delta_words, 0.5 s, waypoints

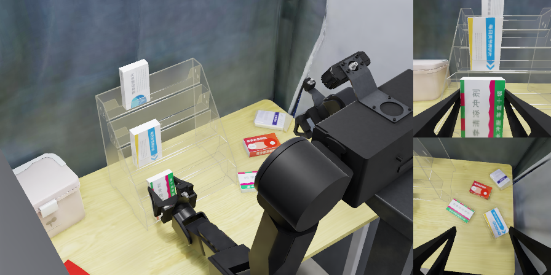R 287 1063 1242, -36 82 45, 78 0 63, 99. L -120 1153 1095, -56 -18 81, 82 0 57, 70. Camera 1270, 0 67 74, 100 0 0

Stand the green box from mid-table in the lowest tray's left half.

R right 0 L right 4 down 1 away 8 cw 1 tipright 1 close 4
